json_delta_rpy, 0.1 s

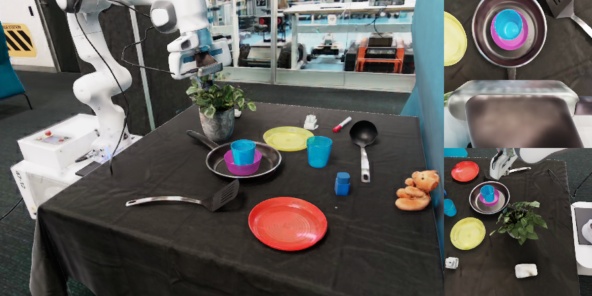R 530 -95 267, 13 -3 -99, -43 -90 -3, 17. Camera 1007 -916 533, -42 78 -46, 90 44 -7

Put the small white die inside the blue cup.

{"arm": {"position": {"x": 19.7, "y": -2.1, "z": -18.4}, "rotation": {"roll": 0.4, "pitch": 1.0, "yaw": 0.1}, "grip": 0.00}}
